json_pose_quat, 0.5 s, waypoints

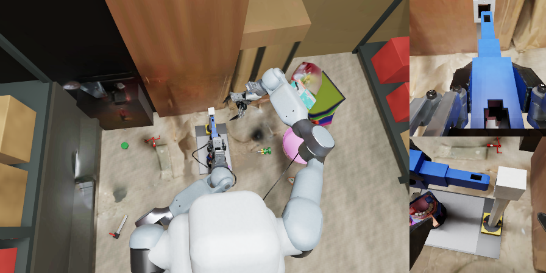R 589 -113 328, -11 67 -73, 98 21 4, 101. L 483 -41 291, 86 -1 -51, -1 -100 0, 34. Camera 51 38 1493, 34 -2 -94, -11 -99 -1
{"right": {"position": [0.589, -0.113, 0.328], "rotation": [0.271, -0.580, -0.728, -0.245], "gripper": 0.101}, "left": {"position": [0.483, -0.041, 0.291], "rotation": [0.001, 0.868, -0.006, 0.497], "gripper": 0.034}}

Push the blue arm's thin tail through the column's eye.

{"right": {"rotation": [0.271, -0.579, -0.729, -0.245]}, "left": {"position": [0.495, -0.038, 0.294], "rotation": [0.002, 0.868, -0.004, 0.497], "gripper": 0.020}}
